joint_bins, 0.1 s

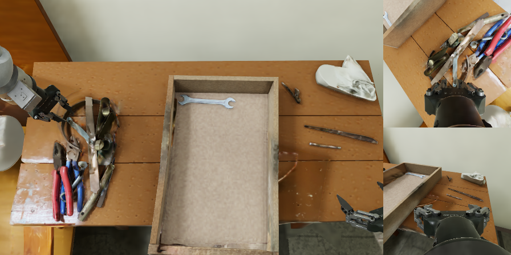R joints -120 72 70 135 20 -32 -37, 307 -336 119, 79 23 -57, 28 -96 0, 102. L joints 133 35 -60 -76 -12 -33 43, 522 388 72, 9 -25 -97, -73 64 -23, 28. Camera 111 55 943, 40 0 -92, -1 -100 0

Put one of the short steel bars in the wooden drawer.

128 128 128 128 128 128 128 255 128 127 129 122 129 135 127 71
